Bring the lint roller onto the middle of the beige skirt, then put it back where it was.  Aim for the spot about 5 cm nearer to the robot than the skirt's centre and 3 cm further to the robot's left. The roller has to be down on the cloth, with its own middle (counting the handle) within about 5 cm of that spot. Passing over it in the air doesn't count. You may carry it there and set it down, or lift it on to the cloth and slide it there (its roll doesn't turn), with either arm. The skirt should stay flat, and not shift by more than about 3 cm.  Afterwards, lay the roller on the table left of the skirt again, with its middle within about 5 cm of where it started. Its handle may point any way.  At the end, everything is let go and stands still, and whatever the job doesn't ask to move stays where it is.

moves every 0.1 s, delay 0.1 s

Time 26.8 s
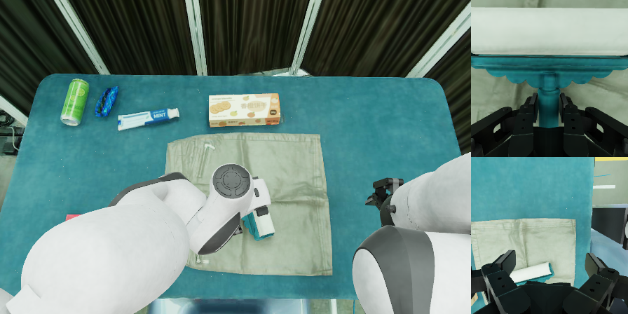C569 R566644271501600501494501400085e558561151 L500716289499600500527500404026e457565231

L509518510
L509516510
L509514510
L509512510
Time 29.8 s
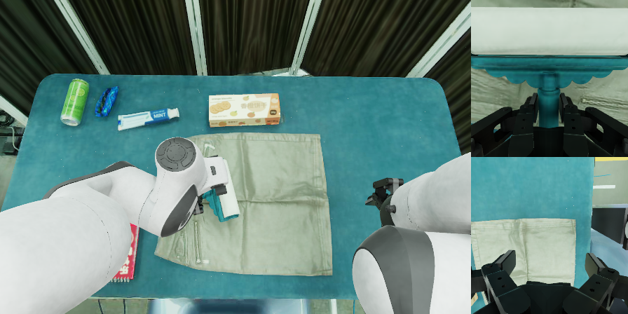C569 R566644271501600501494501400085e558561151 L474707301499600502526502403026e446561226

L458490492
L454490493498502498490
L462490491
L461490492
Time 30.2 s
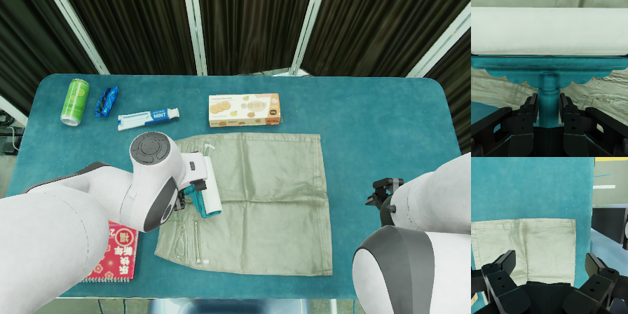C569 R566644271501600501494501400085e558561151 L460707303499600501525502403026e443561227

L460490492
L456490494
L464490492
L463490493
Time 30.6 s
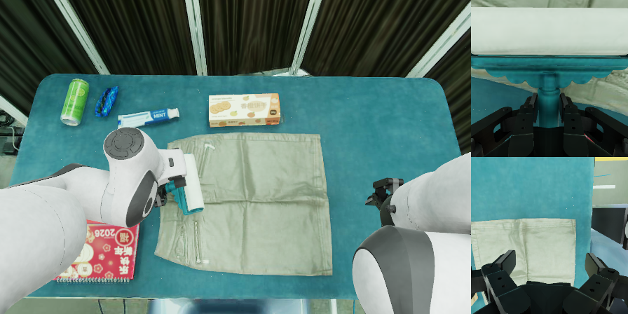C569 R566644271501600501494501400085e558561151 L448707305499600501525501403026e440560227

L463490493
L459490495499502498490
L467490495
L465491497499501497490
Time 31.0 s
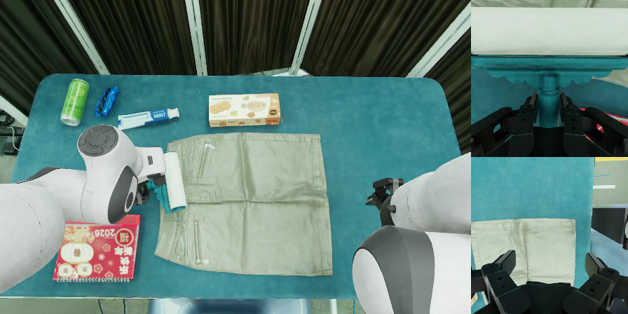C569 R566644271501600501494501400085e558561151 L438707306498600501524501403026e437560227

L464493499499501497490
L459495501499501497490
L468496500498501497490
L468503500498501497490
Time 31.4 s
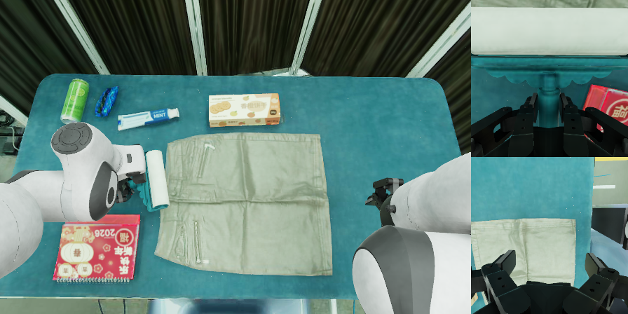C569 R566644271501600501494501400085e558561151 L424706307498600502524502403026e434561228

L470510501498501497490
L472514502498501497490
L476520502498500497490
L482522502499500497490
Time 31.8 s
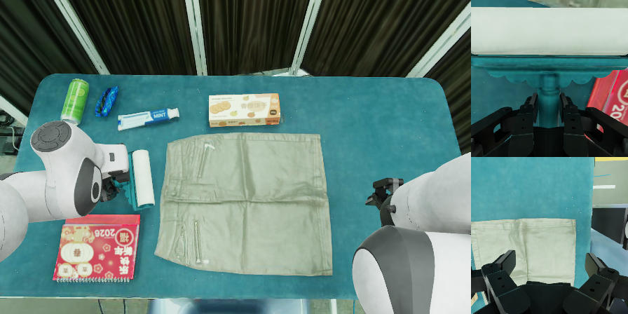C569 R566644271501600501494501400085e558561151 L415709308497600500523501403026e431563231

L488522502499500497490
L493517501500500497490
L497513501500500496490
L499510500501500496490
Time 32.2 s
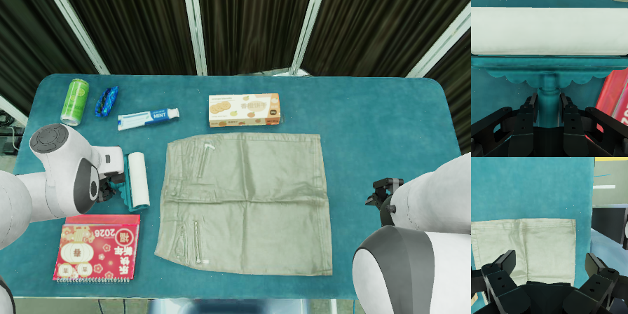C569 R566644271501600501494501400085e558561151 L412716309497600499523500403026e430566236

L499508500501500497490
L500506499501500497490
L501506499500500497490
L502506499500500497490
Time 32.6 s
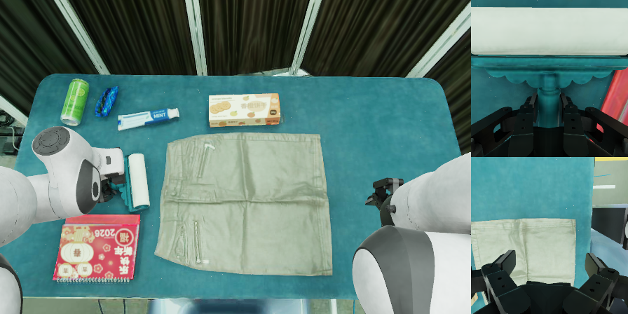C569 R566644271501600501494501400085e558561151 L411718309497600500523500403026e429567238

L502505499500500497490
L502505499501500497490
L502505499501500496490
L502506499501500496490
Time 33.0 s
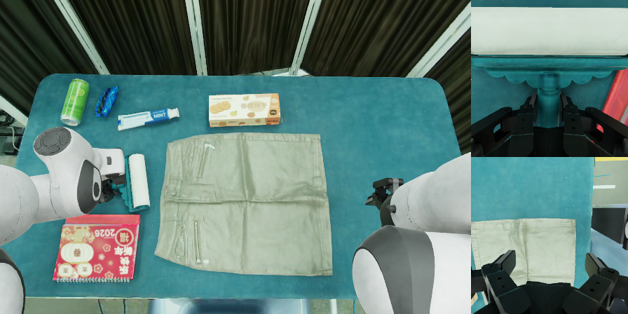C569 R566644271501600501494501400085e558561151 L411719309497600499523500403026e429568239

L502506498501500497490
L502506498500500497490
L502506498
L502506498
L502506498
L502506498
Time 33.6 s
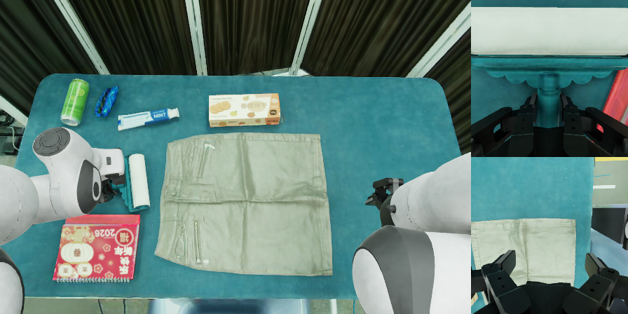C569 R566644271501600501494501400085e558561151 L411719309498600500523500403026e429568239

L502505498
L502505498
L502504498
L502503498
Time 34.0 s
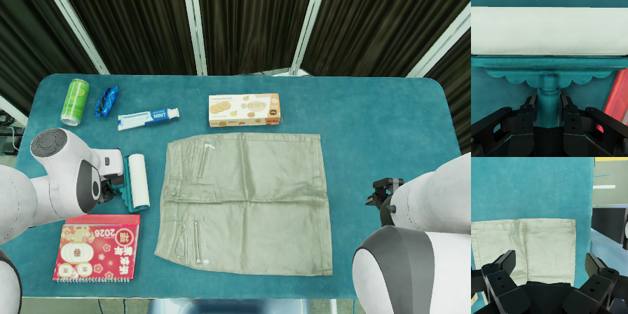C569 R566644271501600501494501400085e558561151 L411719309500600500523500403026e428568240

L502503498
L502504498
L502503498
L502503498
L502503498
L502503498
L502503498
L502503498500500499534
L502503498500500499534
L502503498500500499534
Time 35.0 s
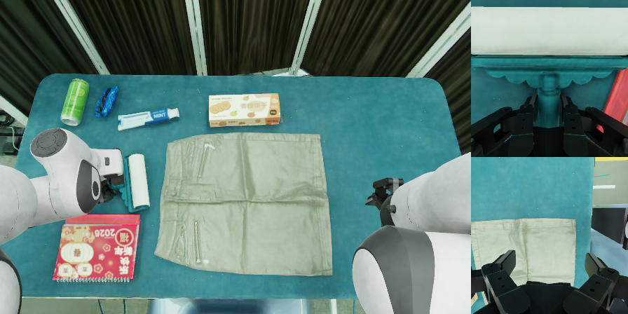C569 R566644271501600501494501400085e558561151 L411720309500600500523500403034e428568240

L502503498500500499526
L502501497499500499514
L501499498
L501498498
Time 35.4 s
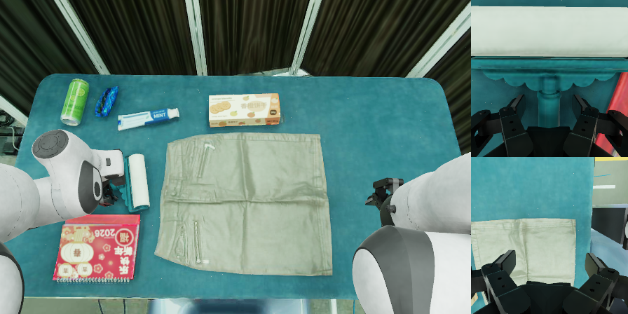C569 R566644271501600501494501400085e558561151 L411721309500600500523500403060e428569241

L501498498
L501498498
L501498498
L501498498
L501498498
L501498498
L501483498500500500507
L501469498500500500507
L501445498499500500519
L501423496499500500513
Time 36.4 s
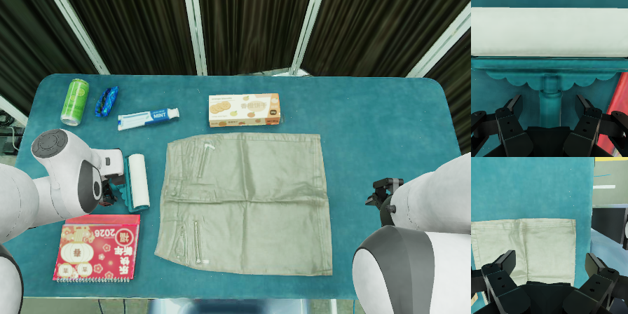C569 R566644271501600501494501400085e558561151 L411719310500600501523501403067e428567237

L501414494499500500518
L500430491500500501507
L500437488499501501505
L500461485
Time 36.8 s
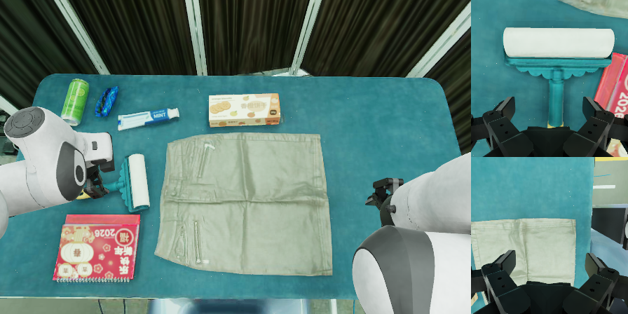C569 R566644271501600501494501400085e558561151 L411699313502600502524501403085e430561227

L500477484498501502500
L500487484498501503500
L499492484498501503500
L499492484498500502500
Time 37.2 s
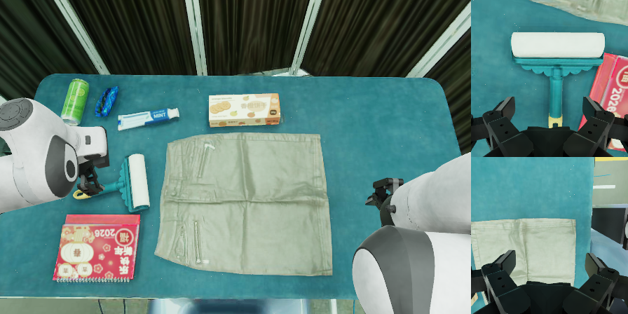C569 R566644271501600501494501400085e558561151 L412695312502600502523501403085e430559223

L499491486498500502500
L499490486
L500490487
L500490487
L500490487
L500490487
L500490487
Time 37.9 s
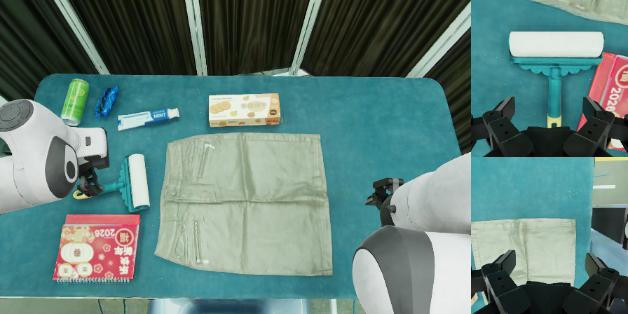C569 R566644271501600501494501400085e558561151 L411695312502600501523501403085e430558222

L500490488
L501491490
L501493493
L501497496
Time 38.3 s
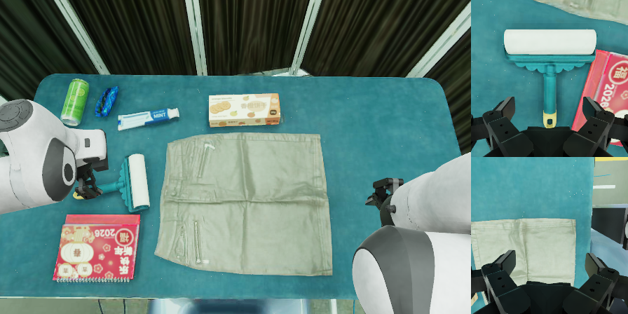C569 R566644271501600501494501400085e558561151 L411693309501600500523500403085e431558220

hold
hold
L499502501
L499502501
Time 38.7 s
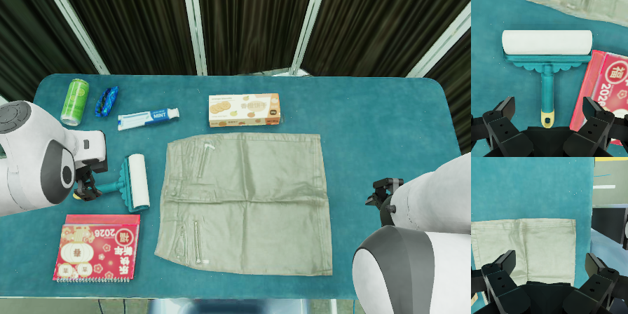C569 R566644271501600501494501400085e558561151 L412692308501600500523500403085e431557218

L499502502
L499502502
L500502502
L500502502
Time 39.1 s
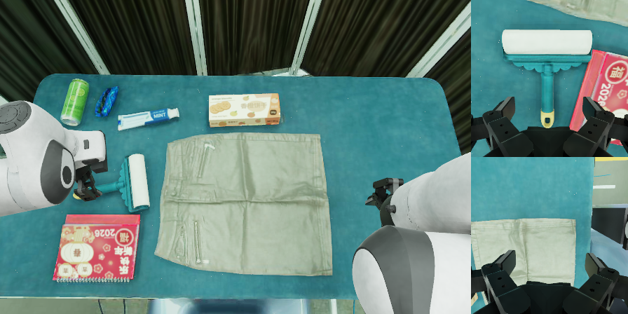C569 R566644271501600501494501400085e558561151 L412692308501600500523500403085e431557218

L500502502
L499502502
L499502502
L499502502
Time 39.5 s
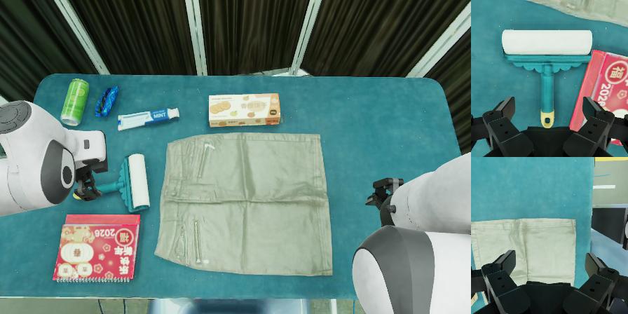C569 R566644271501600501494501400085e558561151 L412692308501600500523500403085e431557218

L499502502
L499502502
L499502502
L499502502
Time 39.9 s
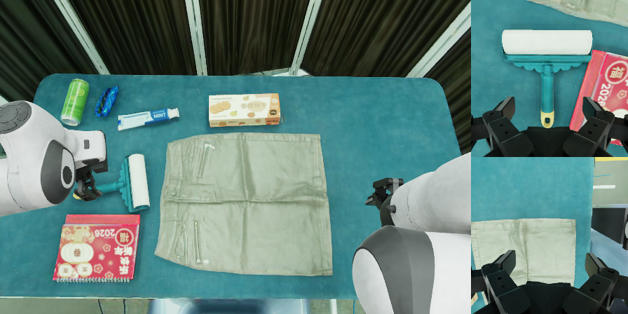C569 R566644271501600501494501400085e558561151 L412692308501600500523500403085e431557218

L499502502
L499502502
L499502502
L499502502
done
